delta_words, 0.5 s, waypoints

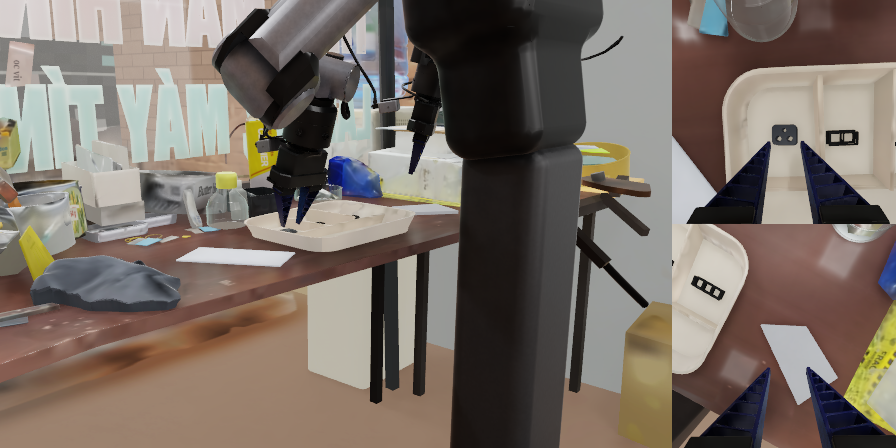R 168 184 1430, -29 96 7, 21 0 98, 42. L -85 254 1206, -24 95 22, 69 1 72, 36. Camera 285, 0 21 98, 100 0 0

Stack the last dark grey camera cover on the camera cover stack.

R tipaway 0 open 1 L right 10 up 31 near 10 tipaway 0 close 1
